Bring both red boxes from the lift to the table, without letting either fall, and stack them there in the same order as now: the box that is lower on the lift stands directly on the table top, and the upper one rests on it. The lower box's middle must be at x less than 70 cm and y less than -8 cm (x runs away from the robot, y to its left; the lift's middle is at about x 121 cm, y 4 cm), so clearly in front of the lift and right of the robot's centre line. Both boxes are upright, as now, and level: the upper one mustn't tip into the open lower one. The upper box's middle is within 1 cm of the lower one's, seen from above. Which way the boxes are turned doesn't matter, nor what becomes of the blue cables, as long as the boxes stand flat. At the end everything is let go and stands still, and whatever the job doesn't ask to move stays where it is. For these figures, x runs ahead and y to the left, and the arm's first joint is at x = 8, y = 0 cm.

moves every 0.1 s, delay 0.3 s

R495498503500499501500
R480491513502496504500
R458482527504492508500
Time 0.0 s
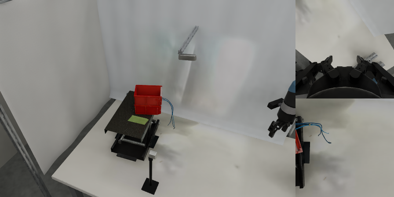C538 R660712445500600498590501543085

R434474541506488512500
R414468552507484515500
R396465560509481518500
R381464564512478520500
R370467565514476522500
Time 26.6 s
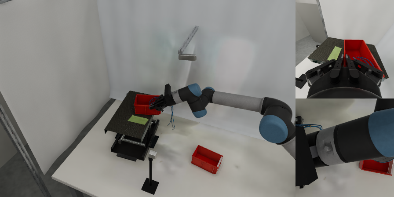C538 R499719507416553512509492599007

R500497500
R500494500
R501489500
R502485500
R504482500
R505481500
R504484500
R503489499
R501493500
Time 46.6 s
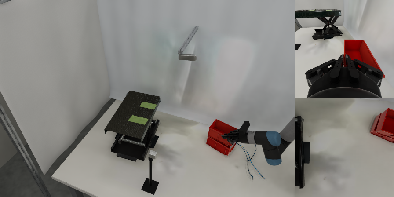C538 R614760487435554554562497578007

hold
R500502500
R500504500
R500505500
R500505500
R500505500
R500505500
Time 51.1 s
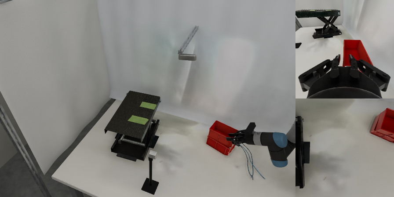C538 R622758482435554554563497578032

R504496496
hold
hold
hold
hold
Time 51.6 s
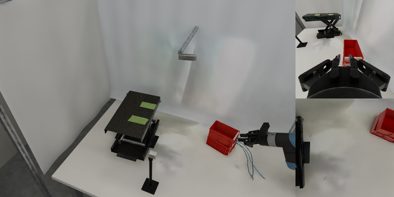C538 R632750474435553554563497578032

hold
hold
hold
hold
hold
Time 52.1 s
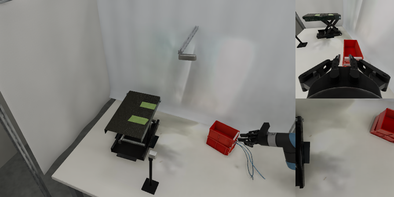C538 R632750473435553554563497578032

hold
hold
hold
hold
hold
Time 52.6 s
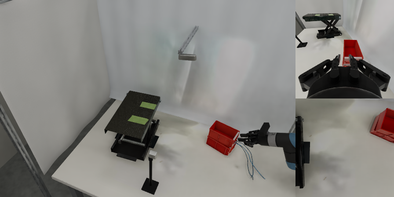C538 R632750473435553554563497578032

done
